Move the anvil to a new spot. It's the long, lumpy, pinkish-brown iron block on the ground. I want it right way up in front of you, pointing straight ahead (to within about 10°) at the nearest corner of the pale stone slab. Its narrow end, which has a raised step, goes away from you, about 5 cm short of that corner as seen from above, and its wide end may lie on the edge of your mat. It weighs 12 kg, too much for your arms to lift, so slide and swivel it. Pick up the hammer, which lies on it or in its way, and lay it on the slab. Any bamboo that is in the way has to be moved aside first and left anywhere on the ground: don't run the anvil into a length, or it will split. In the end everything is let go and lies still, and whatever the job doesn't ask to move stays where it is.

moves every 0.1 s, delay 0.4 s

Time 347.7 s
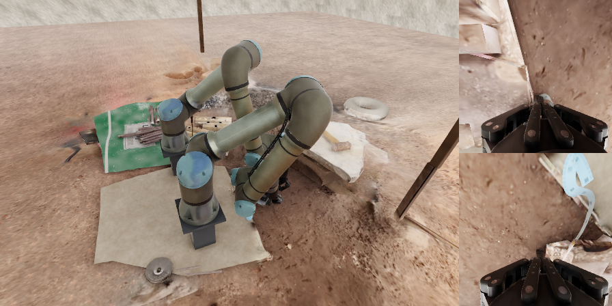C537 R550727449514595529416496554000 L559728462492597479584495446000

R501500499 L501500499
R501500499 L502500499
R502500499 L502500499
hold
hold
hold
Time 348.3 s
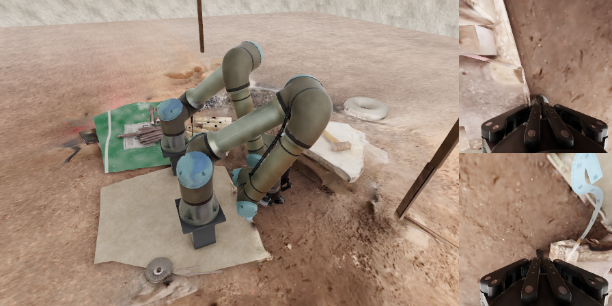C537 R552727449515594529416497554000 L561728462492597479584495446000

hold
R495502500500500501500 L496501499
R490503500499500502500 L492502499501501501500
R489503501 L492502500
R493501502 L495500501
R496501502 L498499502
R496501501 L498498502
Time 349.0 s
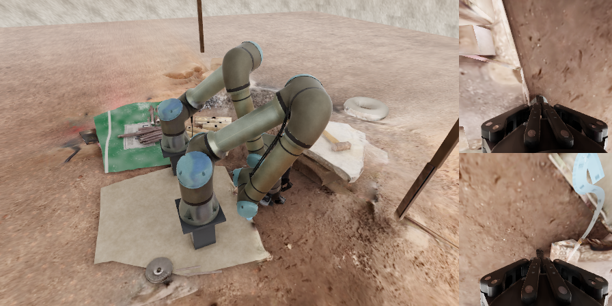C537 R552727448515595529416496554000 L560729462492597479584495446000

R496501501 L498498501
R495500501 L498498502
R495500501 L497498501
R493500501501501501500 L496498501500501500500
R491501502501502501500 L494498502499502500500
